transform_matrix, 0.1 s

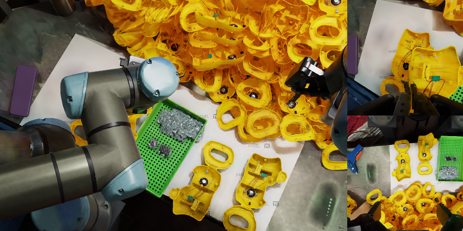R 371 -105 425, -1 0 -100, 0 100 0, 87. L 262 287 143, -7 41 -91, 39 -83 -40, 4. Camera 73 5 998, 27 16 -95, 50 -86 0
right matrix: -1.000 -0.003 -0.006 0.371 -0.003 1.000 0.003 -0.105 0.006 0.003 -1.000 0.425; gripper: 0.087
left matrix: 0.919 0.390 -0.067 0.262 0.382 -0.830 0.407 0.287 0.103 -0.400 -0.911 0.143; gripper: 0.004

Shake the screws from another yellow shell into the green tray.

right matrix: -1.000 -0.004 -0.006 0.371 -0.004 1.000 0.003 -0.105 0.006 0.003 -1.000 0.425
left matrix: 0.921 0.389 0.013 0.276 0.376 -0.898 0.228 0.356 0.100 -0.205 -0.974 0.130; gripper: 0.000
